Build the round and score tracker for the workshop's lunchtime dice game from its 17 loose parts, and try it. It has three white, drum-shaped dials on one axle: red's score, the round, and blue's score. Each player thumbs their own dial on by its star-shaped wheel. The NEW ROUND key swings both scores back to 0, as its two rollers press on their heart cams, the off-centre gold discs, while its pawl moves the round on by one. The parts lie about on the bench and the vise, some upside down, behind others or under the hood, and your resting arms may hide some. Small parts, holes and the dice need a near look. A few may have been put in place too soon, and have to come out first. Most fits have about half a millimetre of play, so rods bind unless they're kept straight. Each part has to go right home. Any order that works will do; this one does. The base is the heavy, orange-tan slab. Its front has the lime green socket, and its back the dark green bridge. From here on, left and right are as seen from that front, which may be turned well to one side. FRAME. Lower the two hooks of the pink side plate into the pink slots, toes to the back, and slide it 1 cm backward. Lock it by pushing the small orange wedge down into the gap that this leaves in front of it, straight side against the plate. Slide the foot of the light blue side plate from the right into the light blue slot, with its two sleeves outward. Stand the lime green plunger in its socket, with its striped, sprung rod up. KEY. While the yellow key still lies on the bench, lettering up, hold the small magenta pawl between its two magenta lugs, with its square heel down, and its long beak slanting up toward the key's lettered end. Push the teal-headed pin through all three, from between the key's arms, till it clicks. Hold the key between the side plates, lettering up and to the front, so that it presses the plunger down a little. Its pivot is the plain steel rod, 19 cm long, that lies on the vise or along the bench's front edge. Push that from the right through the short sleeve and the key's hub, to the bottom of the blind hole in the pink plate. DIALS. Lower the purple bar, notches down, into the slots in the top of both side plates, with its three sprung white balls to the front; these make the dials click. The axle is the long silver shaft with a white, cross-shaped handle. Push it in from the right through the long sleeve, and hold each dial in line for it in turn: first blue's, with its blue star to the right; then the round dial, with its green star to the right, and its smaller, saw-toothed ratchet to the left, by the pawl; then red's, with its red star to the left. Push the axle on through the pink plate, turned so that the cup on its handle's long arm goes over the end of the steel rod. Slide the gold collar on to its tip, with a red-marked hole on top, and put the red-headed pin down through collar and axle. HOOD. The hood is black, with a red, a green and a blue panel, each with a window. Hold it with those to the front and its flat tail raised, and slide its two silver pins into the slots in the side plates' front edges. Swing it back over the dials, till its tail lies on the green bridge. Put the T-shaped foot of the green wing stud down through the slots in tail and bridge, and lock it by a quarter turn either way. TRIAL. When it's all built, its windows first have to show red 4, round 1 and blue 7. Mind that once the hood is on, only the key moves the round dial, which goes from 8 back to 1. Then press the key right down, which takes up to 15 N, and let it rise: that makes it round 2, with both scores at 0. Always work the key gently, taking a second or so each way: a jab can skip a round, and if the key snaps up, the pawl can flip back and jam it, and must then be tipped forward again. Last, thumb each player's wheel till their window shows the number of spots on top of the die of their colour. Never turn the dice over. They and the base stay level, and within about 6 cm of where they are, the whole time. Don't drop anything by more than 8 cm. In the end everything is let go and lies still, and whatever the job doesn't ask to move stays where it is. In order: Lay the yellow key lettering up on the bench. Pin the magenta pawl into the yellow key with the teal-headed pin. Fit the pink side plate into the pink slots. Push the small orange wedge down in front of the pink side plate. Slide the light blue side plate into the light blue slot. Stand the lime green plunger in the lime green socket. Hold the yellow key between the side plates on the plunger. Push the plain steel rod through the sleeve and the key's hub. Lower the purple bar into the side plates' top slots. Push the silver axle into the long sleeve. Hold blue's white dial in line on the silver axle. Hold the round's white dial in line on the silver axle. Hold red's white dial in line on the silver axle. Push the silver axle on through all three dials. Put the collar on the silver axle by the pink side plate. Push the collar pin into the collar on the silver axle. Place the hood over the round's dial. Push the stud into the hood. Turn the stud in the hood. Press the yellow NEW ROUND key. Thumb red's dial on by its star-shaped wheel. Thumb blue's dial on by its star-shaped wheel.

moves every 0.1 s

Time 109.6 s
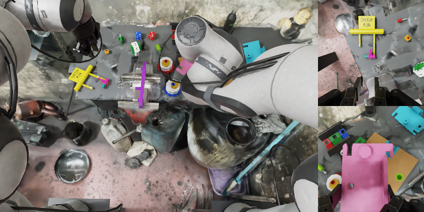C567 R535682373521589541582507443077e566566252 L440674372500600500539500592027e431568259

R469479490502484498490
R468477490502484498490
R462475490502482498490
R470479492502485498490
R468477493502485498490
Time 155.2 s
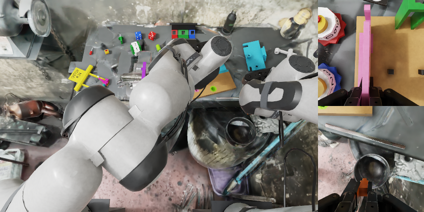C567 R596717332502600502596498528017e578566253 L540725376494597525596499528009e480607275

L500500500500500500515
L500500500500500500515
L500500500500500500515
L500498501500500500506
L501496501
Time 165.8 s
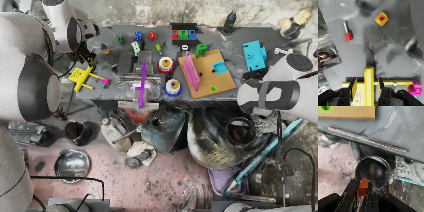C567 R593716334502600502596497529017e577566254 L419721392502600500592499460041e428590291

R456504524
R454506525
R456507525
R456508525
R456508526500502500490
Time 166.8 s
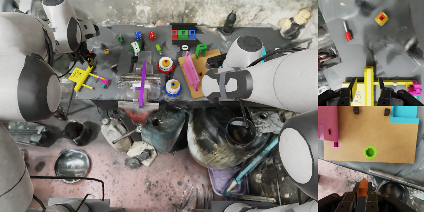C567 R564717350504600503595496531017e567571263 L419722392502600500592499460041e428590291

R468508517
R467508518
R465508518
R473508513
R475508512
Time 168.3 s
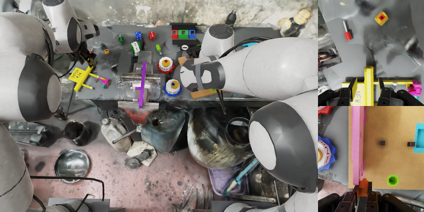C567 R546718361504600504595495530017e560576270 L419722392501600500592499460041e428590291

R489507501
R491507500
R492507499
R492506499
R492506499
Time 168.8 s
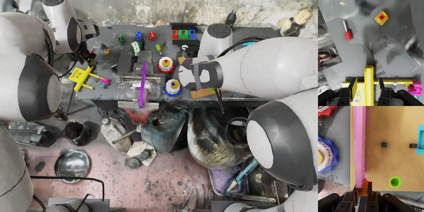C567 R545718362504600503595496530017e559576271 L419722391501600500592499460041e428590291

R494505499
R496504499
R499502500
hold
hold
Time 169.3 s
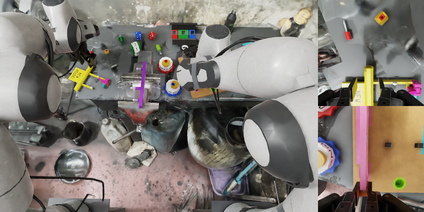C567 R544720362503600502596497528017e558577272 L419722391501600500592499460041e428590291

hold
hold
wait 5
R499501501499500499490
R499502502498500499490
R500504503
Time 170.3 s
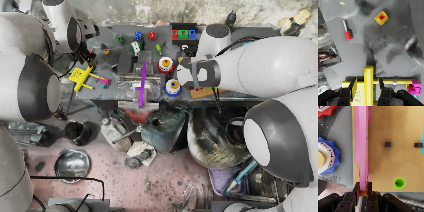C567 R544719362503600501596497528017e558577272 L419722391501600500592499460041e428590291

R500506504
R501506503
R501506502
R500504502
R500503502
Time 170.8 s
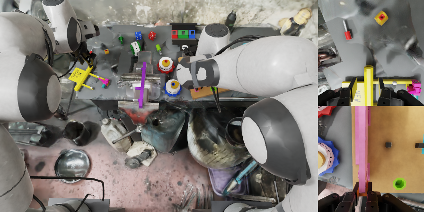C567 R544720362503600501596497528017e558578273 L419722391501600500592499460041e428590291

R500502503
R500502502
R500502502
R501502501
hold
hold
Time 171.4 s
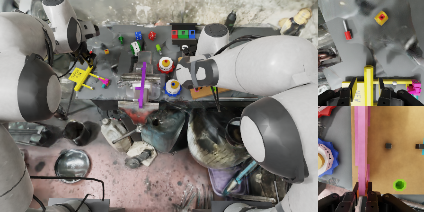C567 R544721362503600500596497528017e558578274 L419722391501600500592499460041e428590291

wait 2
R500501500
R500502500
R500504500
R500505500
R500505501
R500505501
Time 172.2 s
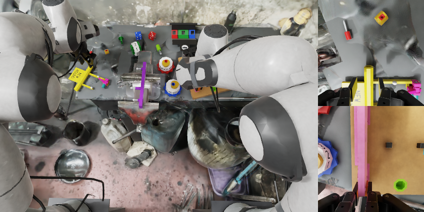C567 R544722362504600500596497528017e558579274 L419722391501600500592499460041e428590291

R500505502
R500506502
R500507502
R500508502
R499509501
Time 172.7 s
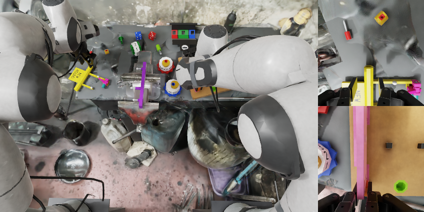C567 R544723362504600499596497528017e557580275 L419722391501600500592499460041e428590291

R499510501
R500510501
R500511500
R500511499
R500511499
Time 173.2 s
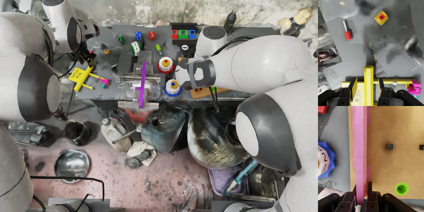C567 R544725363504600500596496528017e557581276 L419722391501600500592499460041e428590291

R500512499
R500512499
R500511499
R500511499
R500511499
R500511499
R500511499
R500511499
R500511499
R500511499
R500505500
R500499500500500500490
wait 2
R500499500500500500514
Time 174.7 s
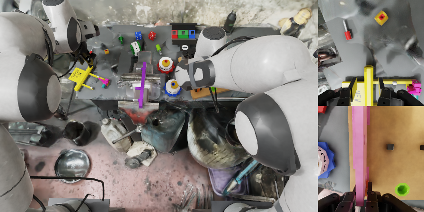C567 R544725363504600500596496528017e557581277 L419722391501600500592499460041e428590291

R500499500500500500514
R500499500500500500514
R500500500500500500506
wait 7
R500498499
R500496499
R500485500
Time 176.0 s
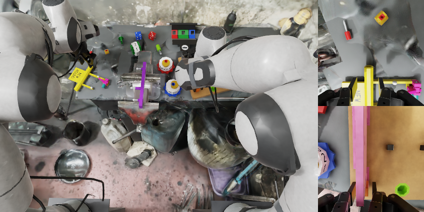C567 R544725363504600499596496528031e557580276 L419722391501600500592499460041e428590291

R500473500
R499452500
R500435499
R502444498
R503461496
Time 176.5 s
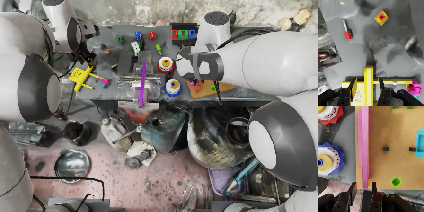C567 R542711364503600499596497528031e560576271 L419722391501600500592499460041e428590291

R504481495
R504495494
R504500494
R503500495
R501498497
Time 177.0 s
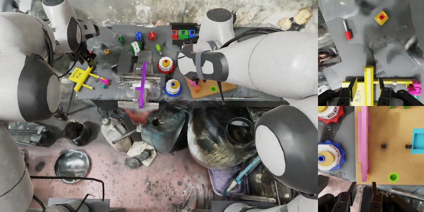C567 R544709363504600499596497528031e561574268 L419722391501600500592499460041e428590291

R499496499
R498496500
R498497500
hold
hold
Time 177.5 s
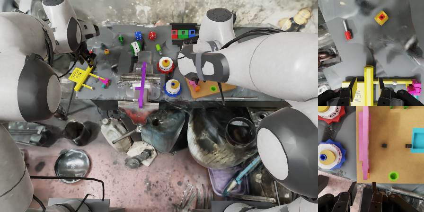C567 R543707362504600499596496528031e561574267 L419722391501600500592499460041e428590291

hold
R500501502
R500501502
R500501502
R500501502
R500501502
hold
